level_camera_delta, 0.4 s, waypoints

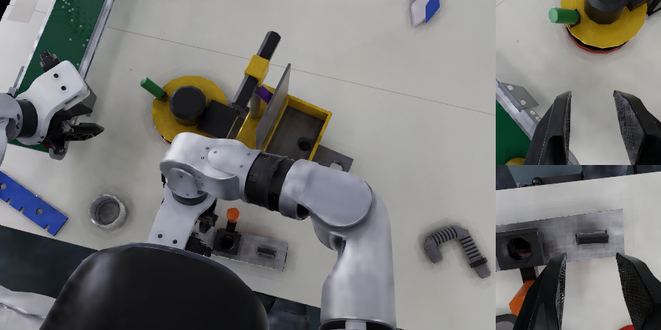R -84 687 109, -11 96 -27, -94 -1 35, 36. L -226 633 255, 48 82 32, 56 -1 -83, 32. Camera 761, 0 96 28, 100 0 0

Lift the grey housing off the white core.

R532484499486563530495 L500500500500500500499
